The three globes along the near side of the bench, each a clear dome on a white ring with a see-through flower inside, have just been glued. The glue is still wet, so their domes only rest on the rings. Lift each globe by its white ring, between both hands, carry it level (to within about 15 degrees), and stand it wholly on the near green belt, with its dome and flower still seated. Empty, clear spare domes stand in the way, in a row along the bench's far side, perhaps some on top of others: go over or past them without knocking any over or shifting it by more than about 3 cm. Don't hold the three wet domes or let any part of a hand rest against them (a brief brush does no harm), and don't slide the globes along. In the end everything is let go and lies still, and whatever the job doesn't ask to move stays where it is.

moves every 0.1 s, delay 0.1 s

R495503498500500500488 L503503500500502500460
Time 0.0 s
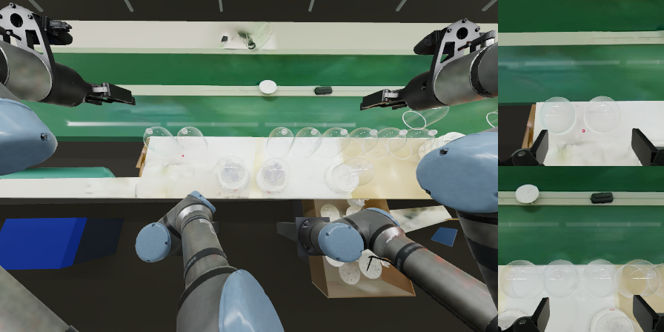C571 R593592325502589546600497501088 L413587323500587549600500499088

R490505495500499500488 L506505500500505500460
R486508493500499500488 L509507501500507500460
R483509491 L511509501500509500490
R481510491 L512510501500510500460
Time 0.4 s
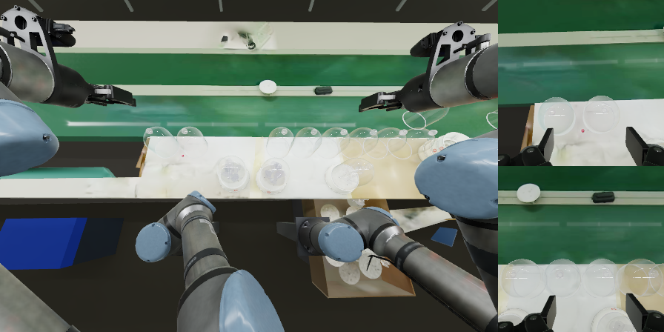C571 R591593324502589546600497501076 L414588323502587549600500495065

R480510491 L512510501500510500460
R480511491500499500500 L512511501500511500460
R480511490 L513511501500511499460
R480511490501498500500 L513511501500512499460
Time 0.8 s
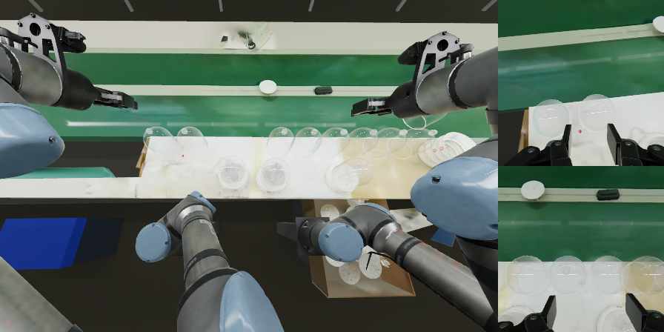C571 R586595322502589546600497502076 L417590324506587549599500487030

R480511490 L513511501500512499470
R480511490 L513511501500513499484
R480511490500498500500 L512511501500513500492
R480511490 L512511501500513500500
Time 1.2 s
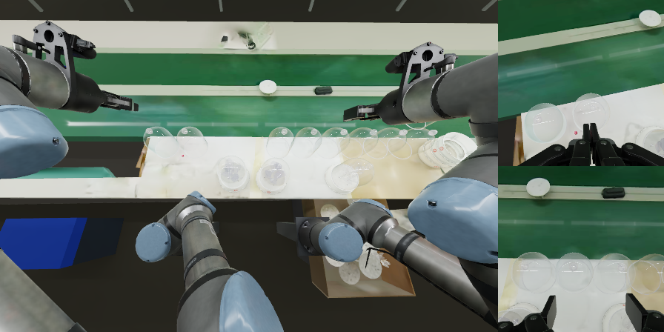C571 R581598319501588547600497503076 L420593324512587548597500477001

R480511491500498500500 L512511501500513500500
R480511491 L512511501500513500500
R480511491501498501500 L513512501500514499500
R480511490 L513512500500514499500
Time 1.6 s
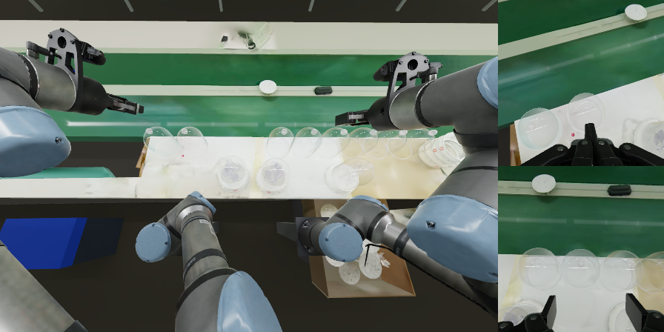C571 R576600317500588547600497505076 L423595324517587547594500466000

R480510490501498501500 L513512500500515499500
R480510490 L513512500500515499500
R480511490500498500500 L512511501500515500500
R480511490 L512511501500515500500
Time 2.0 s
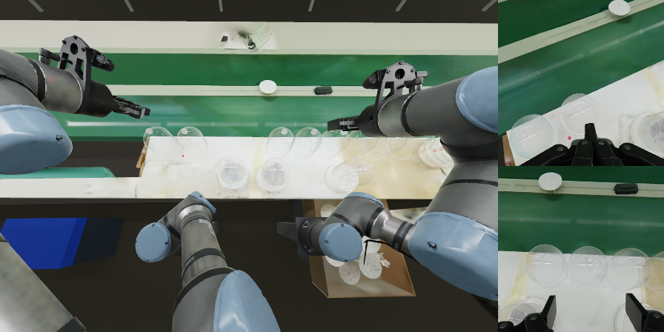C571 R572603315499588547600498506076 L426598324523587544589499455000

R480511491500498500500 L512511501500515500500
R480511491 L513512501500515499500
R480511491501498500500 L513512501500515499500
R480511490 L513512501500516499500
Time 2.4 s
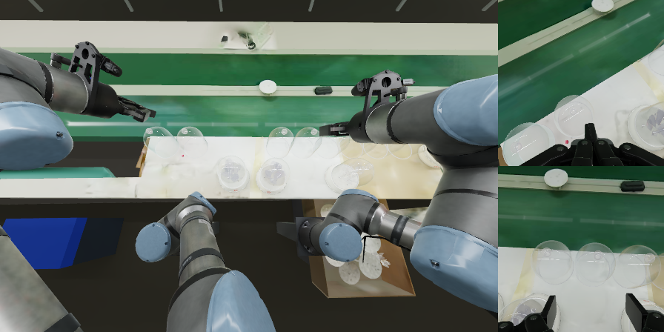C571 R567605312498588547600498507076 L429601324528587541583499444000

R480511490501498500500 L513512501500516499500
R480511490 L512511500500516500500
R480511490500497500500 L512511500500516500500
R480511491 L512511500500516500500
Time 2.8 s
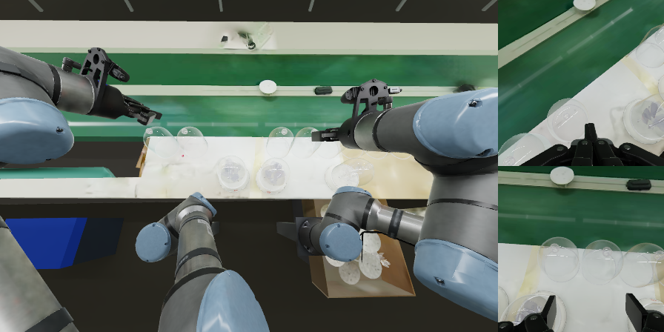C571 R562608310497588548600498509076 L432603324534587537575499434000

R480510491 L512511501500516499500
R480510491500498500500 L512511501500517499500
R480511490501498500500 L513511501500517499500
R480511490 L512510501500517500500
